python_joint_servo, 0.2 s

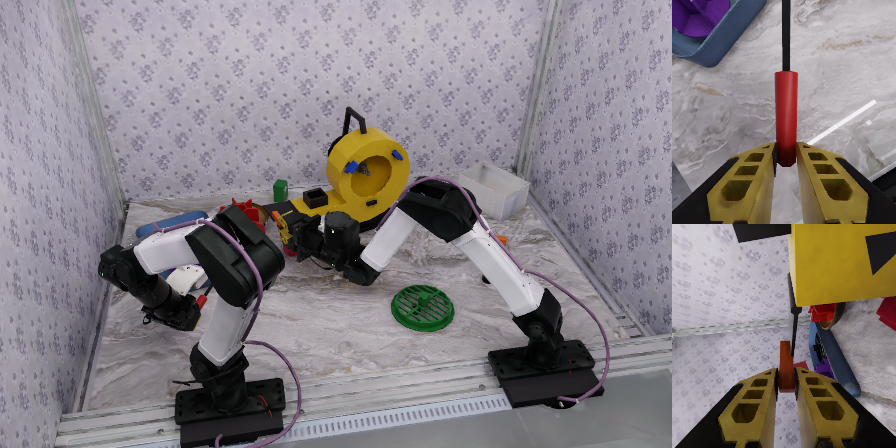R joints 53 137 75 65 15 95, 403 169 128, 78 63 3, -4 10 -99, 14. L joints 46 67 36 -54 26 80, 173 386 71, 37 -23 -90, -54 -84 0, 18. Camera -735 226 941, 80 -13 -58, -16 -99 0
right.servo_j([0.928, 2.393, 1.302, 1.130, 0.257, 1.656])
right.gripper.move(0.014)
left.servo_j([0.798, 1.167, 0.620, -0.935, 0.449, 1.390])
left.gripper.move(0.018)

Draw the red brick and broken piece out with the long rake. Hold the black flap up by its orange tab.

right.servo_j([0.922, 2.389, 1.301, 1.128, 0.243, 1.661])
right.gripper.move(0.000)
left.servo_j([0.697, 1.239, 0.616, -0.906, 0.303, 1.288])
left.gripper.move(0.000)
